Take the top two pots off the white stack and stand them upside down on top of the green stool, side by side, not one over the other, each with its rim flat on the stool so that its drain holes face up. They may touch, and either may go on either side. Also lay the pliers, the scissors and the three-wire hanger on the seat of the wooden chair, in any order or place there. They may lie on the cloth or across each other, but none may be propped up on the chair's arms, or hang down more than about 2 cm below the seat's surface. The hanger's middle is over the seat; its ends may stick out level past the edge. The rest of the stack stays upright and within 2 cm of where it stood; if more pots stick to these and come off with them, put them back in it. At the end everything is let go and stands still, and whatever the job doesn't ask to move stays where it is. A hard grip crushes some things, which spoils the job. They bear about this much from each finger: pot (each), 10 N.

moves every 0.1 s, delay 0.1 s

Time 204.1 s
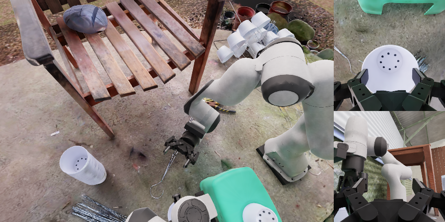C561 R506678294450450429418501557085e583601341 L513693248499600499535499406079e444588161

L498454501
L498453501
L499453501
L499455500
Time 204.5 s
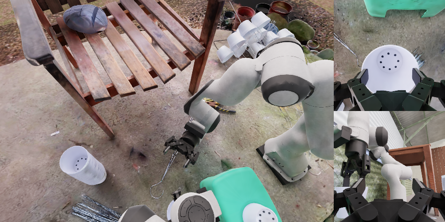C561 R506678294450450429418501557085e583601341 L512678250499600500535500406079e441591157

R499499498 L499455501
R498498497 L499455502
R497498496 L499458503
R495495492 L498459508
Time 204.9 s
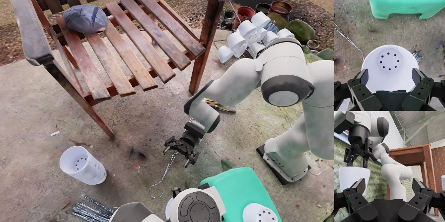C561 R506678294450450429418501557085e583601340 L511664251499600500535501406079e439592156

R492493488 L496460513
R491493488 L496467514
R488492483 L494470522
R485491480 L493472527
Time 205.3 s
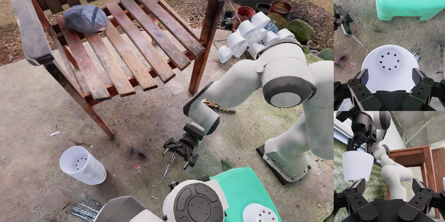C561 R504676291450449430418501557085e583600338 L509652255499600502537502407079e439591157

R485492481 L495478526498503499500
R482490478 L494482531497504499500e506480526
R479489475 L493486536496505499500e506476532
R482491480 L495491530495505498500
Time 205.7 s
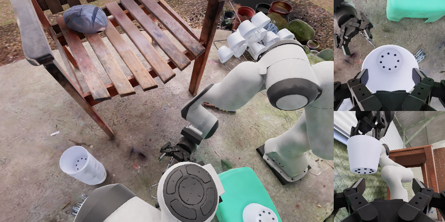C561 R500673285450449430418501557085e584599336 L504644263498600505538505408079e442589160

R482491479 L494495534495505498500
R481492479 L493497538495505498500
R482494481e500499499 L492503539496506498500
R483495482e500501500 L493508539497506498500
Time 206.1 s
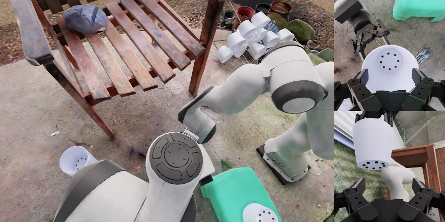C561 R497670279450449430418501557085e584598333 L500642271498600503539503408079e443585165

R486498488 L496516534498505498500
R489500494 L499520528498505498500
R491502500 L503518519498505498500
R493503502 L505521514499506498500
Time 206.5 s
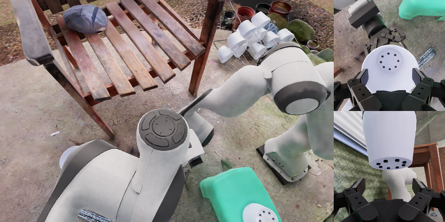C561 R494668274451450429418501557085e584597332 L496644280498600501539501408079e445582171

R493504503 L505522510499506498500
R494504503 L505523509500505498500
R494504503 L505523507500505498500
R494504503 L505523506500505498500
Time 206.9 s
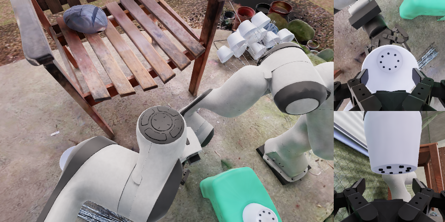C561 R494669274451450429418501557085e584597332 L496647281498600500538501408079e445581173

R494503502 L506522505500505498500
R496502502 L507519505500505498500
R498502501 L507519505499505497500
R499503500 L508518505499505497500
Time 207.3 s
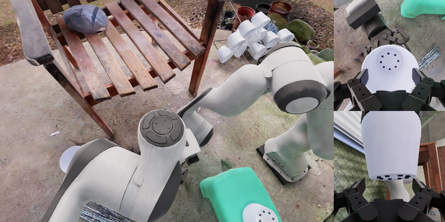C561 R492669275450451429418501557085e584598333 L496649281497600501538502408079e445581173

R500503499e498504507 L508518505499505497500
R501502499e499503507 L508517504499505497500
L508515504499505497500
R503500500 L508514504499505497500
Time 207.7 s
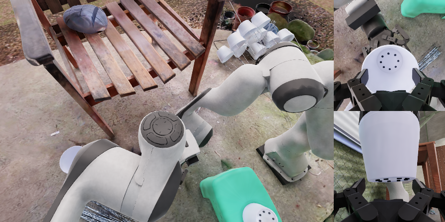C561 R492669275449450430418502558085e583598334 L496651281497600501538502407079e445581173

R503501499 L509513504500505497500
R504500498 L509513504500505497500
R503500498 L509513504499505497500
R502500498 L508511503499503497500
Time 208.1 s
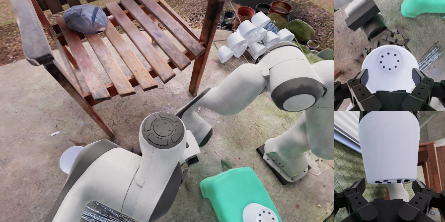C561 R492669275450450429418502557085e583599335 L496652282497600502536503407079e445580174

L507508501498502497500
L506503500499501497500
L504500499
L502498499
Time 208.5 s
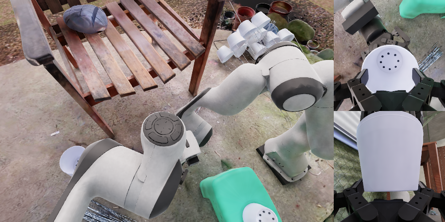C561 R492669274450450429418501557085e583599335 L498655283499600500534500406079e445580175

L501498499
L500498499
L499498499
L499498499
L499498499
L499498499
L499498499
L499498499
L499498499
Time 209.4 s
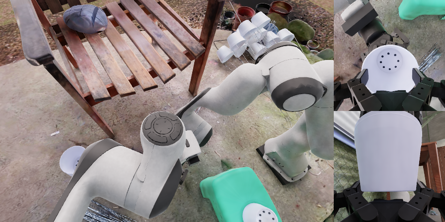C561 R492669274450450429418501557085e583599335 L498654283500600500534500406079e445580175

hold
hold
hold
hold
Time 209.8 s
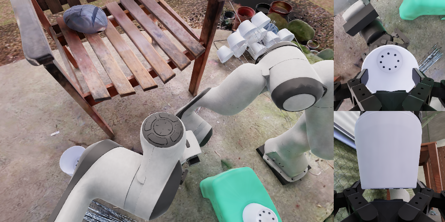C561 R492669274450450429418501557085e583599335 L498654283500600501534501406079e445580174

L499501499
L499501499
L499502499
L499502499
L499503499
L500504499
L500504500
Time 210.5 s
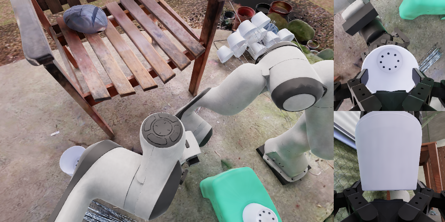C561 R492669274450450429418501557085e583599335 L498654283500600501534501406079e445580174

L501503500
L501502501
L501502501
L502501501
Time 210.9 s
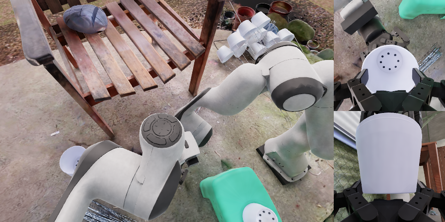C561 R492669274450450429418501557085e583599335 L498655282500600500534500406079e445580174

L502501501
L502501501
L501501502
L501501502
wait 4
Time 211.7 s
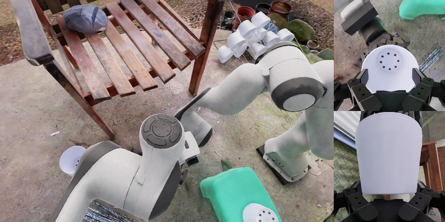C561 R492669274450450429418501557085e583599335 L498655282500600501534501406079e445580174

hold
R500500499
R499500499
R499500498
R499500498
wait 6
R499500500500501500477
R499500500500500500477
R499500500500500500478
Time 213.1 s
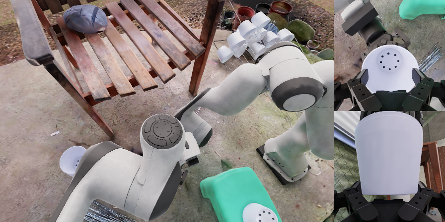C561 R492669274450450429418501557068e583599335 L498655282500600501534501406079e445580174

R499500500500500500494
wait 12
L500501500
hold
L500502500
hold
hold
hold
hold
hold
hold
hold
L500500500
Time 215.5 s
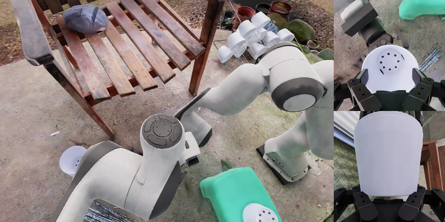C561 R492669274451450429418500557062e583599335 L498655283500600501534500406079e445580175

L499499500
L499498500
L499498500
L499497500
L499497500
L499497500
L499498500
L499498500
L499498500
L499498500
L499498500
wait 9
L499498499
L499498500
L499497500
L499497500
L500496500
L500496500
L500496500
L500496500
L500496500
L500497500
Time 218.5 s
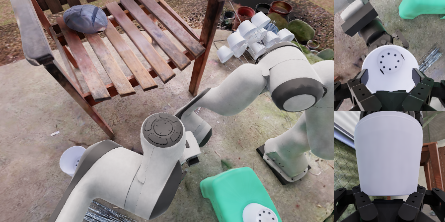C561 R492669274451450429418500557062e583599335 L498655282500600500534500406079e445580175

L501497500
L501497501
hold
hold
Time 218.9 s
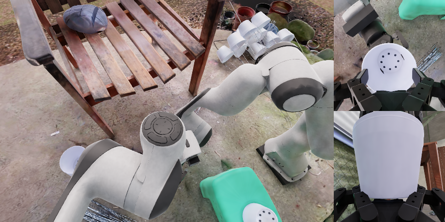C561 R492669274450450429418501557062e583599335 L498653283500600501534500406079e445580175

L498503499
L498504499
L498504499
L498503499
L498503499
L499503499
L499502499
